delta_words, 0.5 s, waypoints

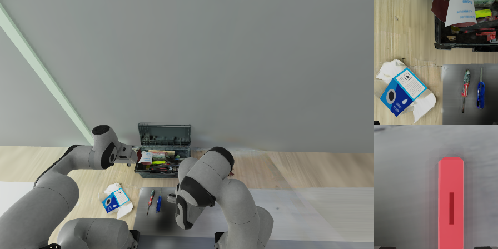R -12 1127 309, 0 100 -2, 98 -1 -21, 54. L -352 804 422, 0 100 -3, 100 0 -2, 78. Camera 1204, 0 75 66, 100 -1 0

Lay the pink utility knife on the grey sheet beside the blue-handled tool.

R right 13 up 8 away 4 tipaway 1 ccw 1 open 2
